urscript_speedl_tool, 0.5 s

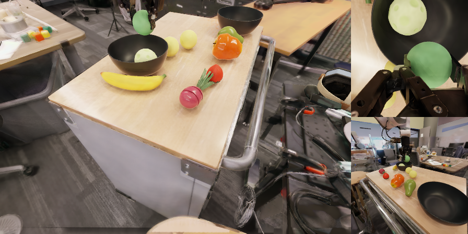R -88 179 499, 2 100 2, -91 1 42, 51. Camera 294, 0 75 66, 100 1 0

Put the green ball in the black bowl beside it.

speedl(in_tool([-0.001, 0.000, 0.068, 0.01, 0.00, 0.00]), a=5)
rq_move(223)
